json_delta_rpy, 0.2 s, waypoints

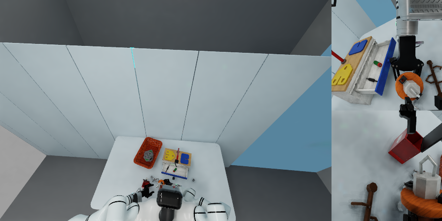R 249 21 57, 36 57 -74, 84 14 52, 30. L 185 117 131, 48 -68 -56, -83 -14 -54, 47. Camera -67 14 1340, 68 2 -73, 5 -100 2

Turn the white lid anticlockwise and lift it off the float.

{"right": {"position": {"x": 0.0, "y": 0.2, "z": 0.1}, "grip": 0.01}, "left": {"position": {"x": 6.3, "y": -9.0, "z": -7.5}, "grip": 0.77}}
